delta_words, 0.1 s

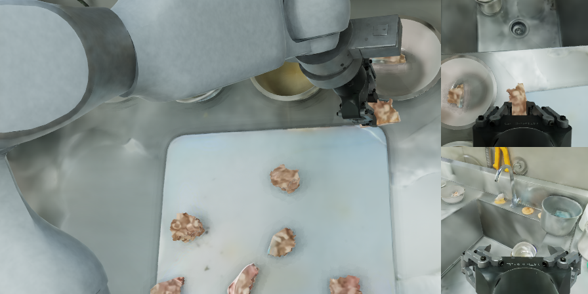R 615 634 94, -31 57 76, 92 -2 39, 102. L -1 773 317, 22 98 -5, -17 -1 -99, 24. Camera 873, -29 89 34, 95 31 0

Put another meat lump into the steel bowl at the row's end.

L right 23 down 4 away 74 cw 1 tipright 2 close 24
